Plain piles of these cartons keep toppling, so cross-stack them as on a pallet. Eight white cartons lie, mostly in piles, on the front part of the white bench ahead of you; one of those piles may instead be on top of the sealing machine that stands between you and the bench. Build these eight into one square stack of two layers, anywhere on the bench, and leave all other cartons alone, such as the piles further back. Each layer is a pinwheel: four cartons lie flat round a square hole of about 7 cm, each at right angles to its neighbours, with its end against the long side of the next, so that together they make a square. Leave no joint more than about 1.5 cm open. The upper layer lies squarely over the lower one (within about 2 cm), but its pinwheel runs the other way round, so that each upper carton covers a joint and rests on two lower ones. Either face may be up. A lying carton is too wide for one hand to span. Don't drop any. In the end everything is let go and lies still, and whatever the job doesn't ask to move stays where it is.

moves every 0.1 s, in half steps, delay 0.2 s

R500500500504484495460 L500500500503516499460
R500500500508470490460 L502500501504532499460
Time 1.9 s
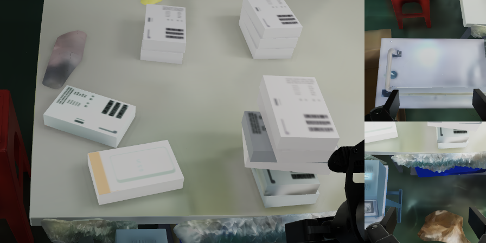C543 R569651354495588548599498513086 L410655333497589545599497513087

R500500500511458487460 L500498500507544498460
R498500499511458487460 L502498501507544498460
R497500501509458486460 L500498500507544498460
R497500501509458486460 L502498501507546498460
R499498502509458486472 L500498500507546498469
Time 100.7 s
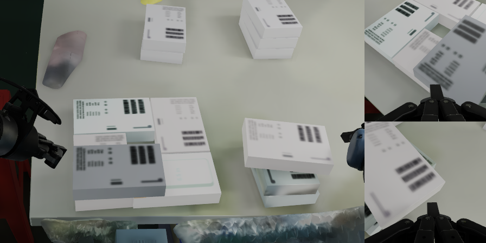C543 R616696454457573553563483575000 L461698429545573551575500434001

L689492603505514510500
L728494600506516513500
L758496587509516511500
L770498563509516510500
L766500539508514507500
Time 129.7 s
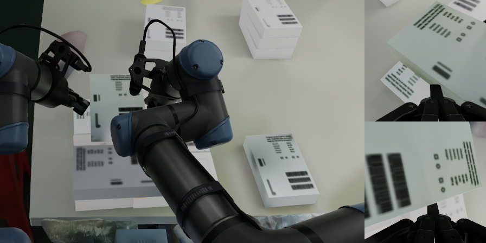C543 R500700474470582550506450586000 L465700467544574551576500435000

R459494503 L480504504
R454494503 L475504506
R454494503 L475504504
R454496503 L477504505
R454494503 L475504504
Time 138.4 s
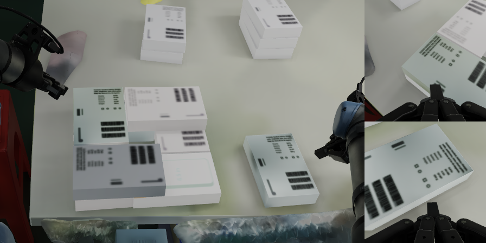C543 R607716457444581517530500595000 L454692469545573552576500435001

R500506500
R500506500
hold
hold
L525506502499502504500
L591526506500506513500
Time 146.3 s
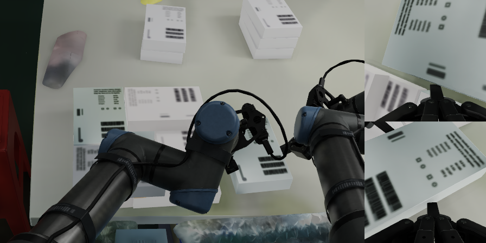C543 R582712454444581518531500595000 L547710448520581555546541422001

R461488495 L480486495
R461492495500500500500 L480488495501504498500
R460492495 L479490495
R458494494 L477492492
R457494496 L477492494
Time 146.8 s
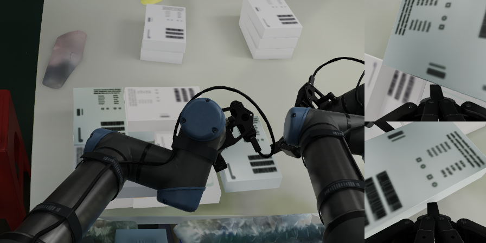C543 R575711453445581518532501595000 L539709448521582554546541421001

R457494496 L477494494
R457494496 L477492494
R456494493 L477492494
R464494494 L483492494
R464494494502500501500 L483492494
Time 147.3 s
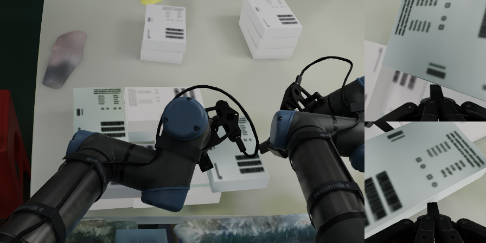C543 R568711453445581518532501595000 L532709447521582554546541421001

R461494495 L483492494
R456494493 L477494494
R458494494 L477494494
R461494495 L481494493
R466500501 L485500499503504499500
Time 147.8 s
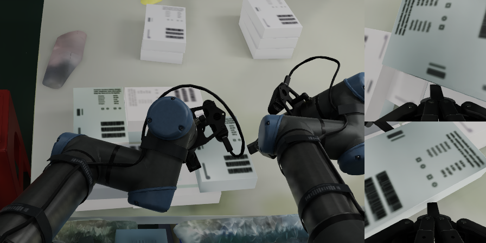C543 R561711452445581519532500595000 L526709446521582554546541421001

R469508504 L489506502
R476516509 L495514509
R482524511 L502520511
R487522508 L508522509
R488518504 L509518505
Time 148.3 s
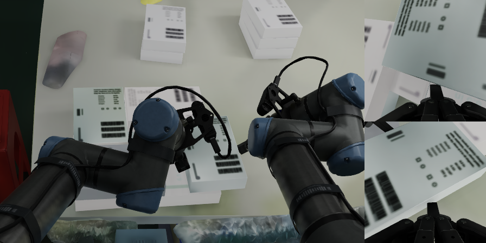C543 R557714453445581519532500595000 L522712447521581554545542421001

R496512501 L500514500
R504512499 L494512498
R504504499 L494494498
R504502501 L496476499
L498462499
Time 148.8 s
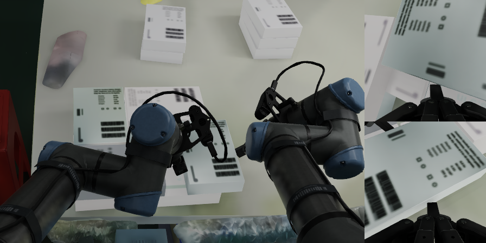C543 R558717454444581519532500595000 L521715448522581554544541421001

L498460499
L497466501
R488498498 L497472501
R476498496 L497480501
R466500495 L500482500
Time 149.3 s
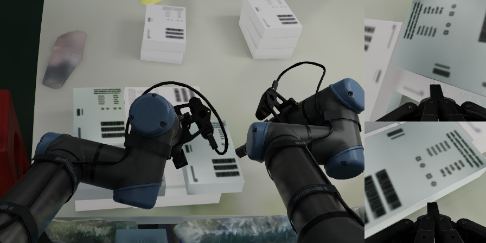C543 R557717454444581519532500595000 L521708448522581554544541420001

R466498495 L500482500
R467496493 L500482500
R467496493 L501482498
R465496492 L500482500
R470496496 L500482500
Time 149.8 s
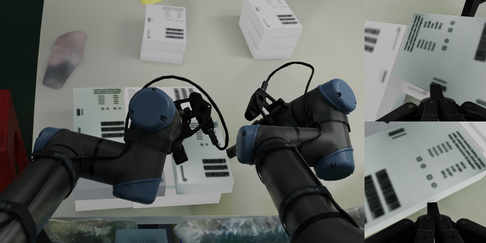C543 R550717452444581519532500595000 L520705448522581554544541420001

R476496496 L500488500
R482496496 L500492500
R494492498 L500494500
R506486500 L500496500
R510480501 L501492498
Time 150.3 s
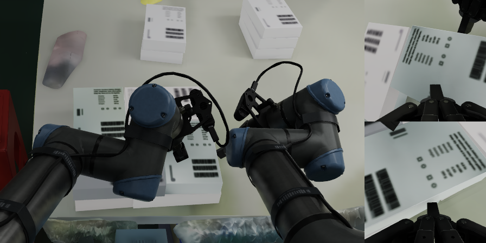C543 R545717452444581519532500595000 L520704448522581554544541421001

R506476500 L500490500
R502474501 L500490500
R502474501 L500490500
R502476501 L500490500
R503478499 L500490500
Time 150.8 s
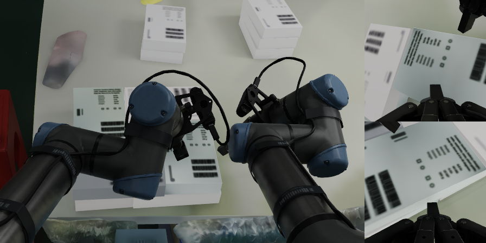C543 R547713452444581518532500595000 L520702448522581554544541421001

R503482499 L500492500
R502482501 L500492500
R502484501 L500492500
R502484501 L500494500
R502486501 L500494500
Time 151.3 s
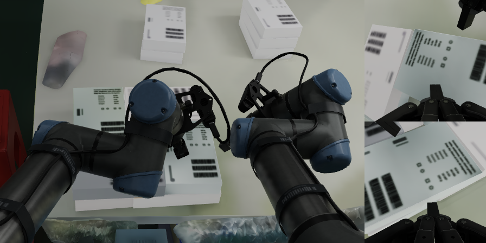C543 R547710452444581518532500595000 L520701448522581555544541421001

R500486500 L500494500
R500486500 L500494500
R501486498 L500496500
R500488500 L500496500
R500488500
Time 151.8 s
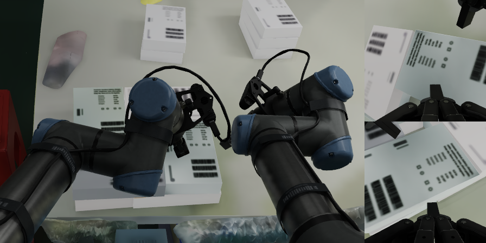C543 R547709452444581518532500595000 L520700448522581555544542421001

R502488501 L500496500
R503490499 L500496500
R502488501 L500496500
R500488500 L500496500
R500488500
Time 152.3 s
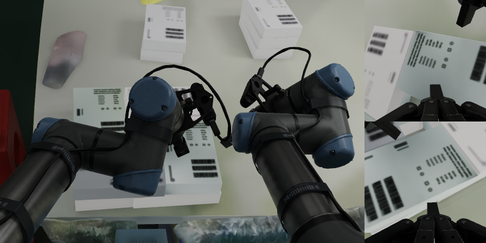C543 R547708452444581518532500595000 L520699448522581555544542421001

R501488498 L500498500
R500488500 L500498500
R500490500
R500492500
R501494498
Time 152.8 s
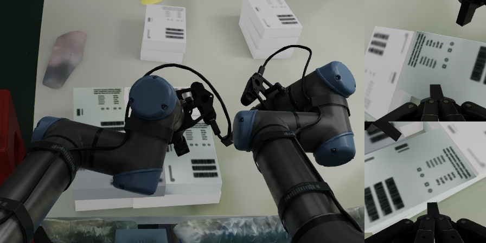C543 R547706452444581518532500595000 L520699448522581555544542421001

R501494498
R500496500
hold
hold
hold
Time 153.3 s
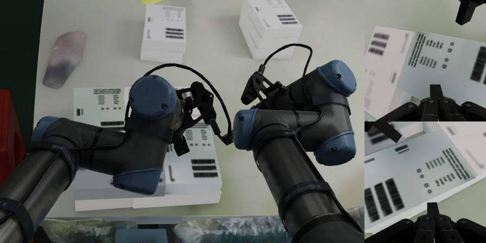C543 R547706452444581519532500595000 L520699448522581555544542421001

R507490498500502500540 L498490495500500500540
R512478496500502500540 L496478488500500500540
R517470493500502500540 L495470484500500500540
R516470495500500500540 L493474483498500499540
R516468495500500500540 L493474485498500499540
R516468497500500500540 L493474485500500500540
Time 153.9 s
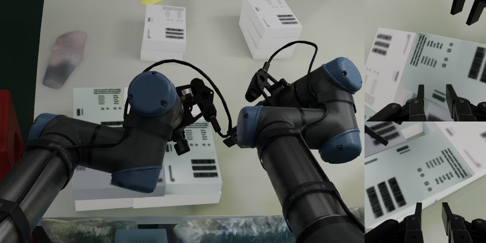C543 R550702451445581519533500595039 L520694446522581555544542421042

R516468495500500500536 L495474484500500500532
R516470497500500500524 L493476483500500500519
R511478498500500500511 L496484488500500500506
R504488499 L498492495
R500496500
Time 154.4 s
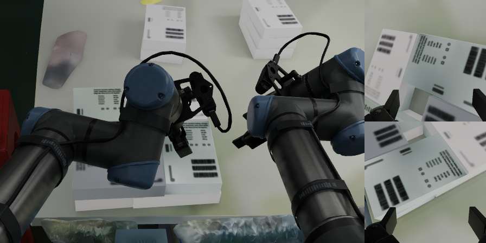C543 R553696450445581518532501595087 L518688442522581555545541421087

hold
hold
hold
hold
hold
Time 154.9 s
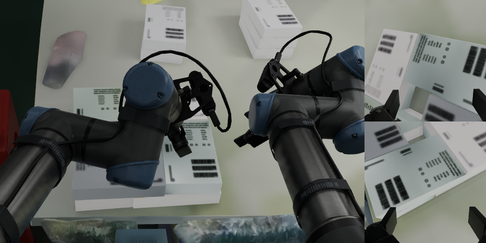C543 R553695450445581519532501595087 L518688442522581555545542421087

hold
hold
hold
hold
hold
